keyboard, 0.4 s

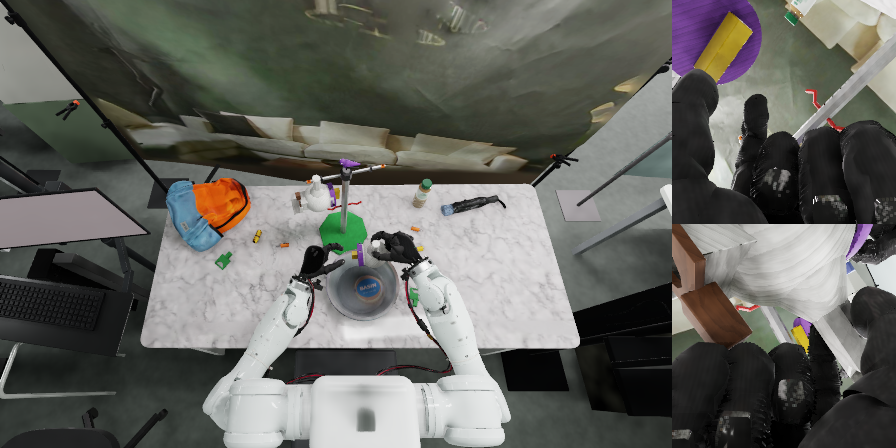R 119 1001 396, -93 37 -4, 8 11 -99, 21, tips -21 -149 180, -16 -170 174, -14 -128 91, -2 -131 77, 6 -133 70. L 21 1068 395, 100 0 8, -8 -13 99, 26, tips -33 146 195, -16 170 192, -29 126 96, -17 127 82, -2 122 75. Camera 1313, 0 90 43, 100 0 0

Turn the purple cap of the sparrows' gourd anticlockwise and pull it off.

R> x21 L> d22 f6 w2 k2 e1 l2 z3
